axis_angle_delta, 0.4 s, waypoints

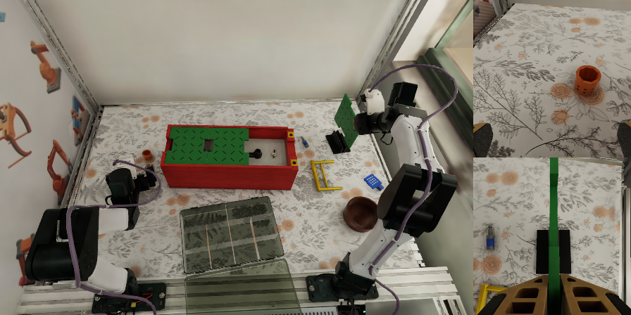R 469 -428 181, 62 8 -78, 13 -99 0, 6. L 386 339 65, 88 19 -43, 20 -98 -1, 93. Camera -102 16 879, 54 -3 -84, -5 -100 1

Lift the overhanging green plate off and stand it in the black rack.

right position: 0.1 -0.3 -0.8; rotation: 0.83 0.41 0.37 0.3; gripper: 0.0
left position: 0.0 0.0 0.0; rotation: 0.52 -0.85 0.00 0.1
